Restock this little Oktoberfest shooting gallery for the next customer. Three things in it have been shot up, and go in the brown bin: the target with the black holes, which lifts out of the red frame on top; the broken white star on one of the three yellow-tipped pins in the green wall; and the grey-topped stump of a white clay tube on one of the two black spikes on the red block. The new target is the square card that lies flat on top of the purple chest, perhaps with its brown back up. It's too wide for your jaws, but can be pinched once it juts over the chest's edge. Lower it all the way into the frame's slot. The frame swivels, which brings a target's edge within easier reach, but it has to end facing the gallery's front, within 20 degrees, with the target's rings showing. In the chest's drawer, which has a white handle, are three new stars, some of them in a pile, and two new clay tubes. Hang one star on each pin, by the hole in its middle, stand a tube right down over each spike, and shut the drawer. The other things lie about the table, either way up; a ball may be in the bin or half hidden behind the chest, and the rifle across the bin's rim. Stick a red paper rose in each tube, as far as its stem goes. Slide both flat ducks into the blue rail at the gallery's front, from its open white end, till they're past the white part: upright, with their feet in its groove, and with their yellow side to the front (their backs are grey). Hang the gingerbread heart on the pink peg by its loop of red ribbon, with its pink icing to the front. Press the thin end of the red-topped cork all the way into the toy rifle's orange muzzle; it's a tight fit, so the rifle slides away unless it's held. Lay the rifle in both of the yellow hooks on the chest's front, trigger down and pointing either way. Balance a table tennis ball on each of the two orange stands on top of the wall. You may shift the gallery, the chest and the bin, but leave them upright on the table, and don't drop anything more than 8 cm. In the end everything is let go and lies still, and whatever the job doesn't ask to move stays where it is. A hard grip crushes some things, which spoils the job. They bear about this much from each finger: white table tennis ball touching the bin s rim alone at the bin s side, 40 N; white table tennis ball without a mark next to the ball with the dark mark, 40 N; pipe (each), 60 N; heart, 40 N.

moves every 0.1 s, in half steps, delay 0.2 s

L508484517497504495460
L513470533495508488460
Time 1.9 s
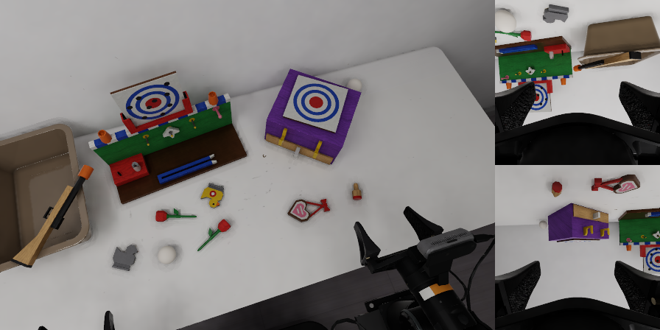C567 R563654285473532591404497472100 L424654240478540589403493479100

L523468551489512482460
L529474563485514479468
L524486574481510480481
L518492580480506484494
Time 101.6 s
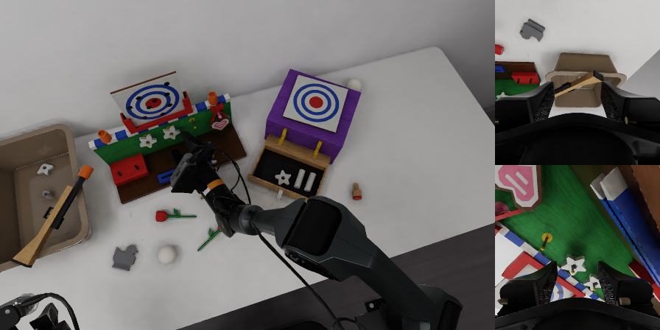C567 R458672335442505581448575458054 L411645242471579554411498455055

R506484487496476465500
R510492495495476459500
R518500495496478457500
R523502494496478457500
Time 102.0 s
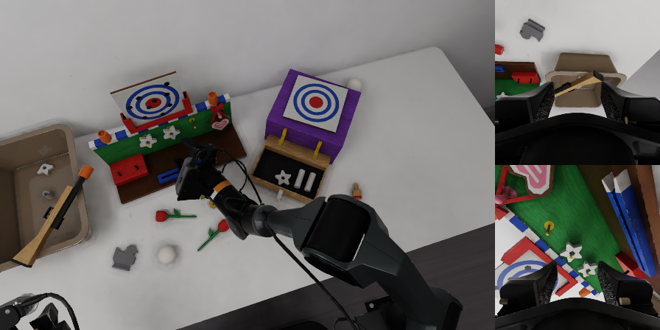C567 R460669330435517574465579451054 L411645242471579554411498455055

R529504492494480457500
R534506491494480457500
R541506489495480455500
R545506488495480455500
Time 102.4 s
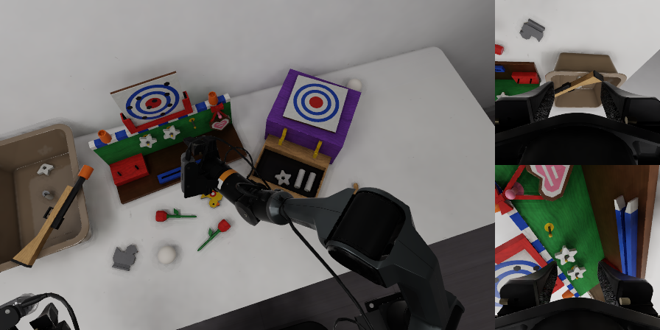C567 R463670330432535565491583445054 L411645242471579554411498455055

R552506486493480454500
R556506485493482454500
R561506485493482454500
R561506483494480457500
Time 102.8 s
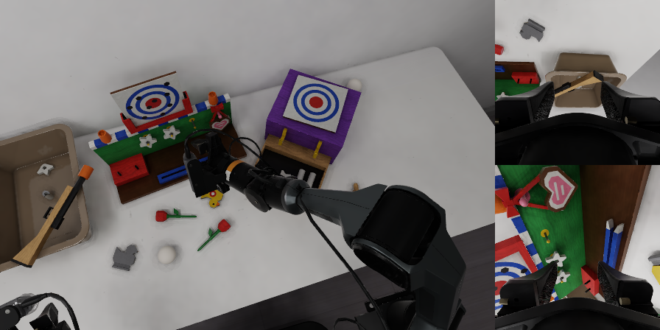C567 R470671328437554555517580442054 L411645242471579554411498455055

R566502482494480457500
R568498483494480458500
R570494481492478458500
R571492479491480460500
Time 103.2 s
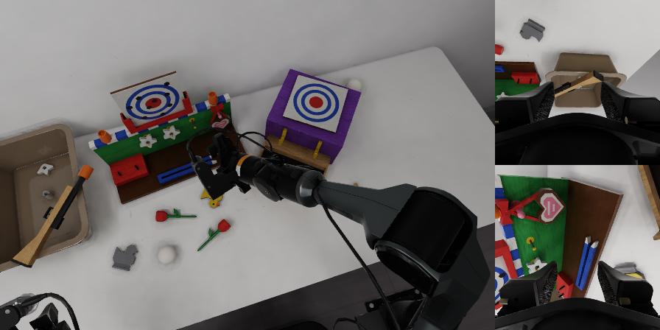C567 R480673325447571546543569442054 L411645242471579554411498455055

R573488480491480460500
R577486481491480460500
R582484483492478458500
R585482481492478458500
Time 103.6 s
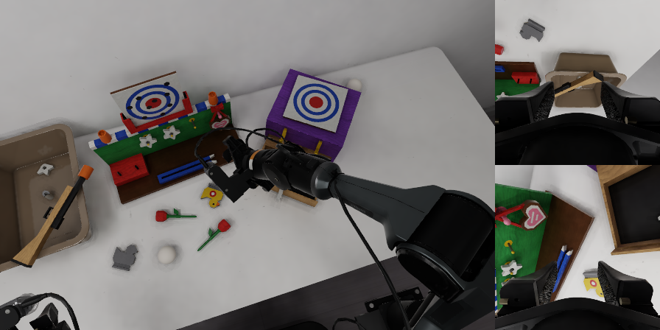C567 R492673322461585536564553445054 L411645242471579554411498455055

R587480480492478458500
R589478481492478458500
R565482486496484472500
R564480488495486474500
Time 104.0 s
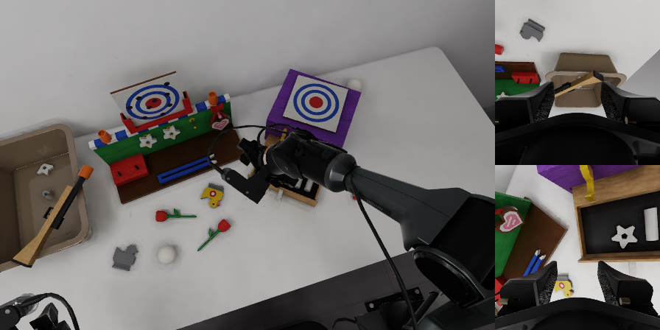C567 R505671319478594527581533452054 L411645242471579554411498455055

R565478486495488474500
R567478486493488473500
R560478487492490477500
R551478488495492482500
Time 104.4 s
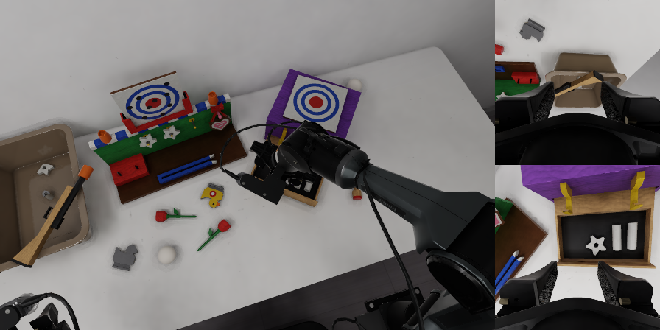C567 R514669317488597523588521457054 L411645242471579554411498455055

R543480490496494484500
R534482491498496487500
R529486492497496489500
R527486493497498491500
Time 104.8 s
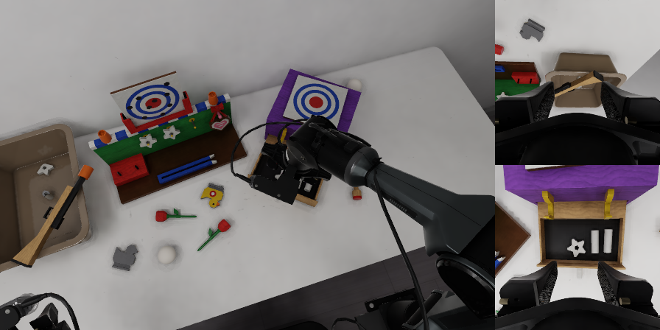C567 R522667315499598519592509461054 L411645242471579554411498455055

R525486495498498493500
R523484494498498493500
R523486494500496494500
R518488495500498494500
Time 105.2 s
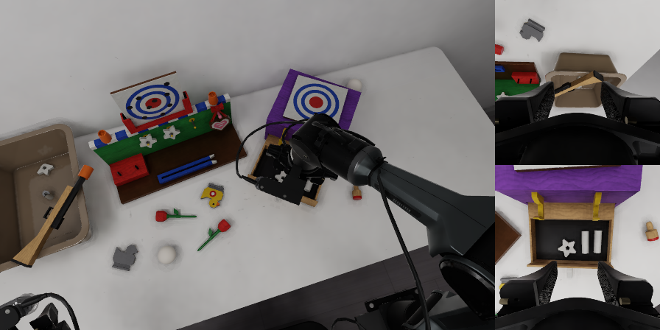C567 R526666314503598517592504462054 L411645242471579554411498455055

R513490498
R511494497
R509494497
R507494498
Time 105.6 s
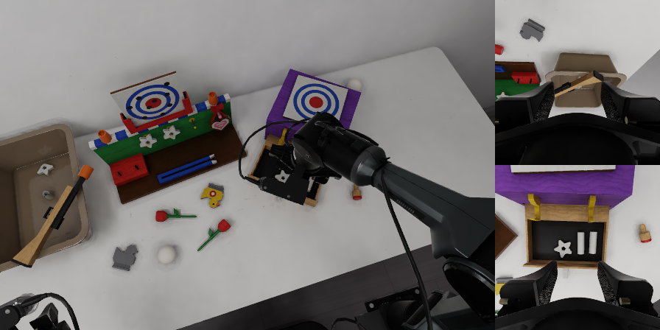C567 R527665314505598517593502463054 L411645242471579554411498455055

R507494498
R507494498
R505496497
hold
hold
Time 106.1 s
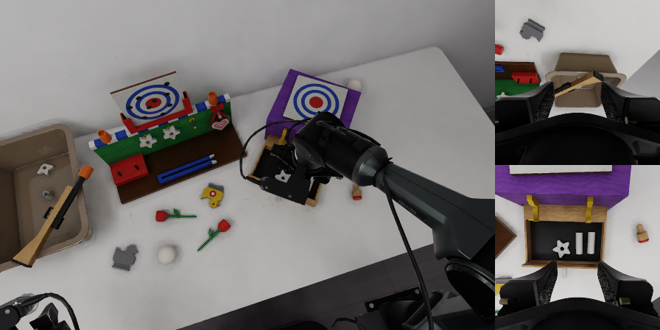C567 R528664314506598517593501463054 L411645242471579554411498455055

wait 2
R501526504500498500495
R502552509500498500495
R503570511500498500490
R499582516500500500490
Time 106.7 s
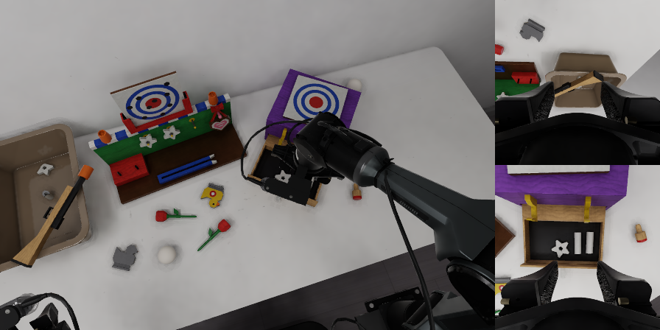C567 R529665314506598517593501463051 L411645242471579554411498455055

R500584515498500499490
R500578515500500500490
R501560511499500502490
R499552510499502502490
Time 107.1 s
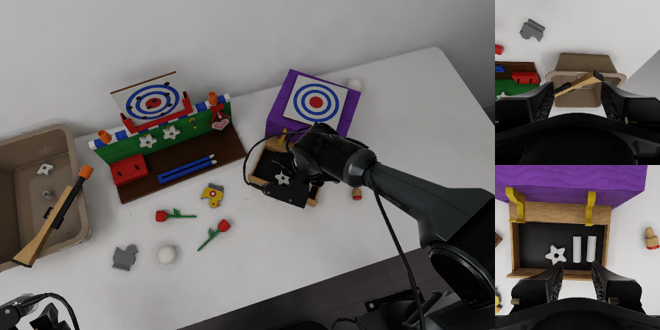C567 R530676315507598517593500464037 L411645242471579554411498455055

R500546508499502502494
R498546506
R501542504
R499532504
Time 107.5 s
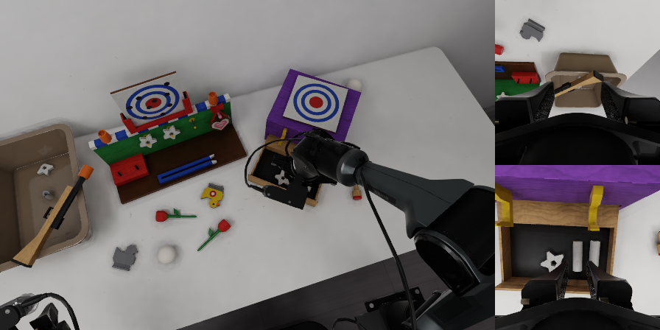C567 R530683317506598517594501465025 L411645242471579554411498455055

R499528504
R499528504
R501530502
R501532502
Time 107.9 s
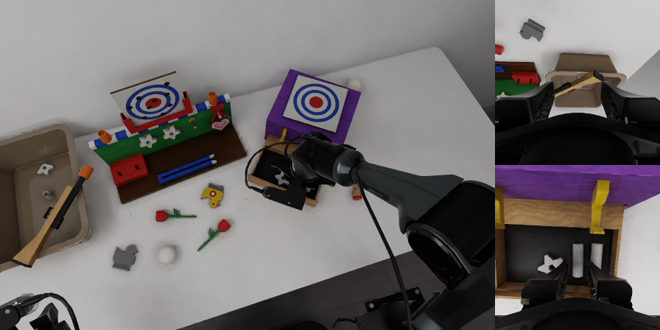C567 R530686317506598517594501465025 L411645242471579554411498455055

R501530502
R500524500
R500516500
R501514498
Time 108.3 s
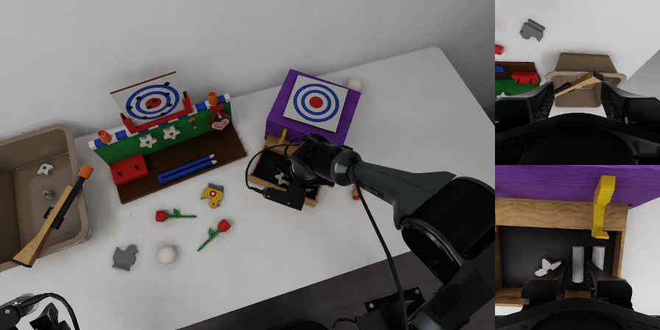C567 R530689318506598517594501465025 L411645242471579554411498455055

R501514498
R501514498
R501510498
R500506500
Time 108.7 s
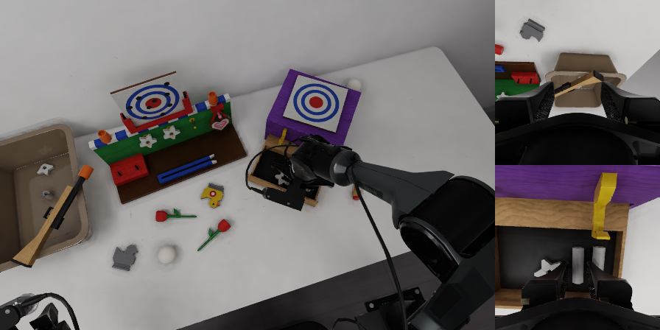C567 R530690318506598517594501465025 L411645242471579554411498455055

hold
hold
hold
R498500499500500500494
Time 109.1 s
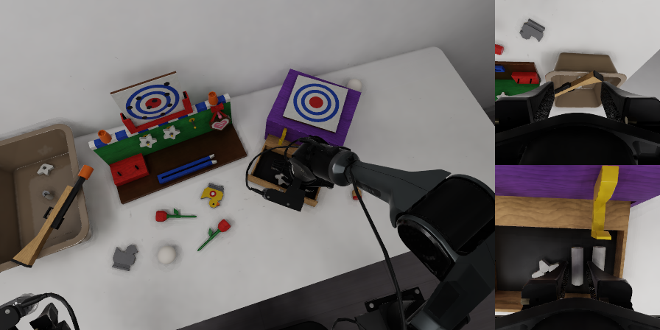C567 R530691318506598516593501464025 L411645242471579554411498455055

R498500499500500500494
R500500500500500500488
R500500500500500500489
R498500499500500500492
R498498499500500500495
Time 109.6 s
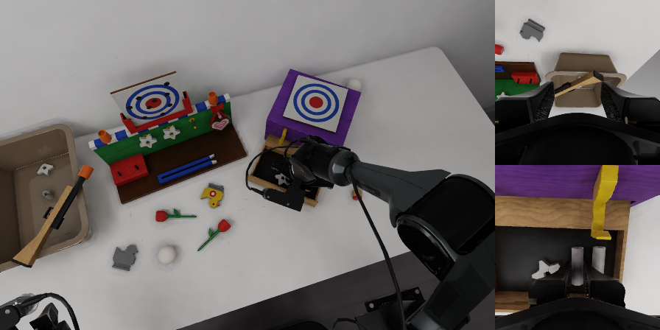C567 R530691318506598516593500464015 L411645242471579554411498455055

R500500500500500500495
R500500500500500500504
hold
hold
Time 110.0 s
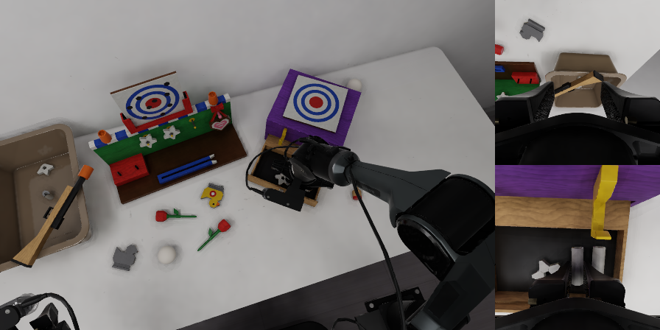C567 R530691318506598516593501464015 L411645242471579554411498455055

hold
R500472500
R501446498
R477424499502504507500
R452410498502510515500
R428428497503518526500
R410448494502522530500
R414464493502522530500
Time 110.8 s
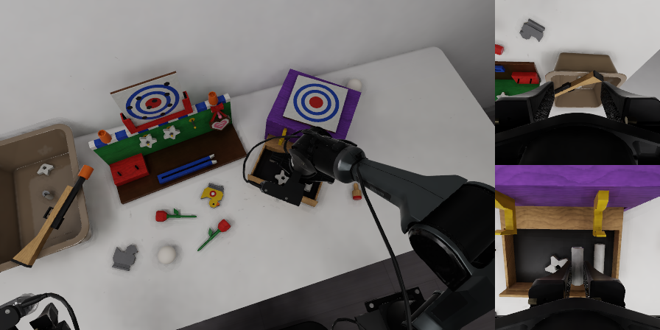C567 R527682319504598517592504461015 L411645242471579554411498455055

R412470495501522532500
R409474496501524532500
R413476499502522530500
R408478500499522531500
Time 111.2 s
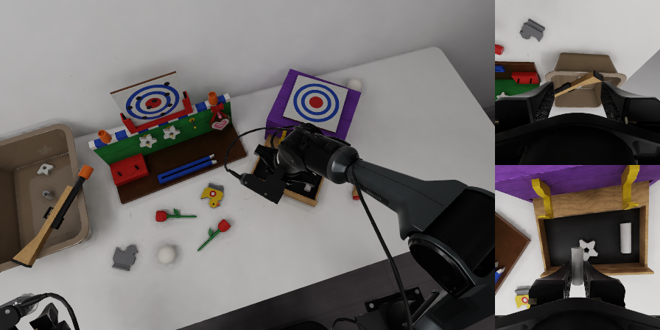C567 R517678318494598518586514452015 L411645242471579554411498455055

R404480499499524533500
R409480498499522531500
R407480497499522533500
R403478496496524534500
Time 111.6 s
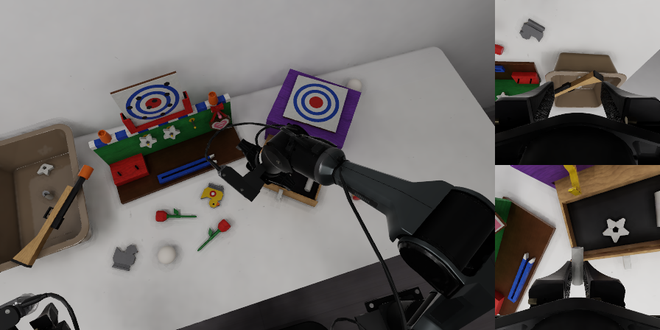C567 R502675318480596520575528440015 L411645242471579554411498455055

R411478499497522532500
R407476497497522532500
R404474499496524534500
R411476499497522532500
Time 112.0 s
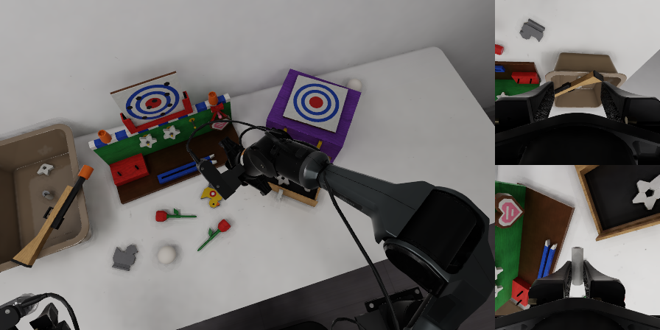C567 R489674317469592522562537432015 L411645242471579554411498455055

R409474498494522534500
R407474497494524536500
R415474498495522532500
R413474499494522534500
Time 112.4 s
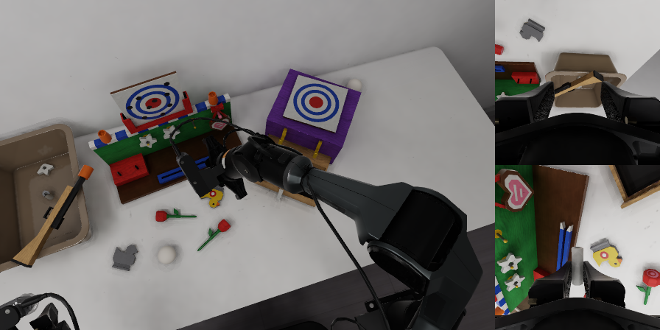C567 R476672317458587525548544424015 L411645242471579554411498455055

R408472500493524538500
R421474499495520532500
R417472498494522536500
R410470500492522539500
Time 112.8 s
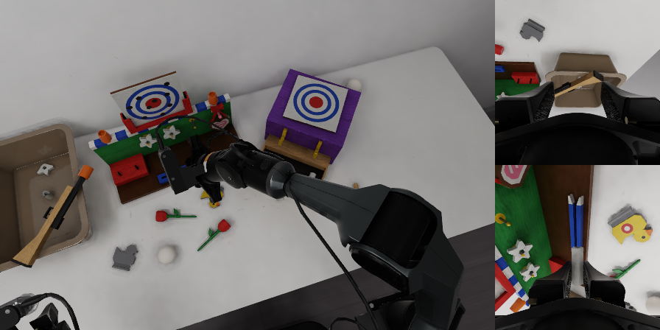C567 R464671317448581528531548418015 L411645242471579554411498455055

R427472501494518534500
R424470503494520536500
R418468503490522541500
R409464504488526547500
